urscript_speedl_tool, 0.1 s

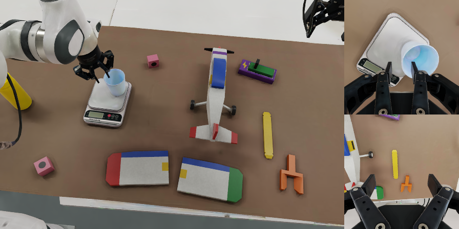R 422 483 518, 3 100 -2, 99 -3 -16, 88. L -235 715 556, 10 99 6, 86 -12 49, 37. Camera 856, 2 87 49, 100 -2 0

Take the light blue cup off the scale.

speedl(in_tool([0.000, 0.000, 0.000, 0.00, 0.00, 0.00]), a=5) # right
rq_move(0) # right
speedl(in_tool([-0.001, 0.000, 0.081, 0.00, 0.00, 0.00]), a=5) # left
rq_move(149) # left
